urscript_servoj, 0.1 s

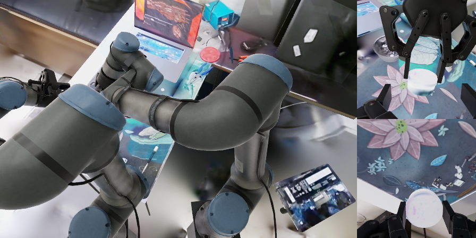R joints -47 -108 -105 -41 116 121, 466 210 161, -12 48 -87, -97 -25 0, 48. L joints -41 -94 -115 -95 49 128, 454 248 186, 20 -76 -62, -94 -33 10, 87. Camera -91 1 1000, 47 -10 -87, -11 -99 5
servoj([-0.8253, -1.8901, -1.8404, -0.7118, 2.0186, 2.1168]) # right
rq_move(115) # right
servoj([-0.7240, -1.6452, -2.0151, -1.6656, 0.8526, 2.2424]) # left
rq_move(2) # left

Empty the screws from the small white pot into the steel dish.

rq_move(231) # right
servoj([-0.7145, -1.7227, -2.0261, -1.6880, 0.8120, 2.4138]) # left
